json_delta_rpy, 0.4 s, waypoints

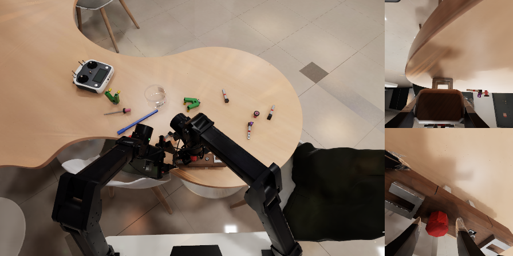R 347 -4 82, -3 1 -100, 49 -87 -2, 42. L 349 68 49, -1 -71 -70, 100 -1 0, 52. Camera 48 6 877, 48 -1 -88, -3 -100 -1

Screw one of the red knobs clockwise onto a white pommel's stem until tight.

{"right": {"position": {"x": 0.7, "y": 1.2, "z": -3.5}, "rotation": {"roll": -0.1, "pitch": -1.1, "yaw": 54.3}, "grip": 0.49}, "left": {"rotation": {"roll": 0.0, "pitch": -0.1, "yaw": 0.0}, "grip": 0.46}}
